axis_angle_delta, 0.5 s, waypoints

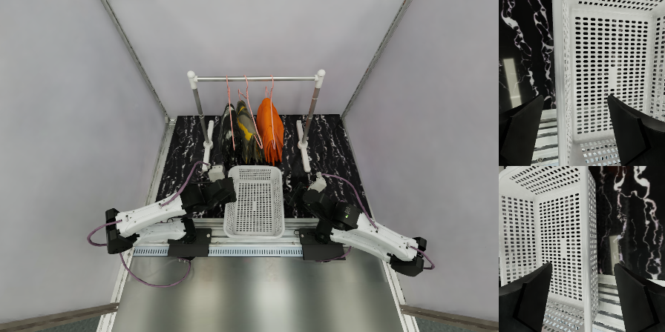R 135 -159 163, 72 36 -59, -5 -82 -57, 67. L 152 123 167, 64 -23 -73, -5 -96 27, 67. Camera -171 7 963, 50 2 -86, 1 -100 -2

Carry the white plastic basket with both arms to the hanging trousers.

right position: -1.0 -2.6 -0.7; rotation: -0.89 0.36 0.27 11.2; gripper: 6.8
left position: -0.8 2.0 1.8; rotation: 0.81 0.06 0.58 3.9; gripper: 6.8
